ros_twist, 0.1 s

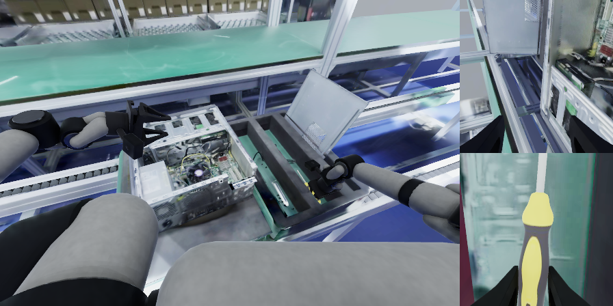R 474 -283 29, 21 6 -98, 34 -94 2, 22. L 467 238 377, 44 -81 -39, -18 34 -92, 48. Base. Camera 63 62 693, 69 0 -72, 0 -100 0

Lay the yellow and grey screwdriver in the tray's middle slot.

right_twist: {linear: {x: -0.007, y: 0.004, z: -0.007}, angular: {x: 0.00, y: 0.00, z: 0.00}}
right_gripper: {position: 0.037}
left_twist: {linear: {x: 0.000, y: 0.000, z: 0.000}, angular: {x: 0.00, y: 0.00, z: 0.00}}
left_gripper: {position: 0.049}
cmd_vel: {linear: {x: 0.000, y: 0.000}, angular: {z: 0.00}}
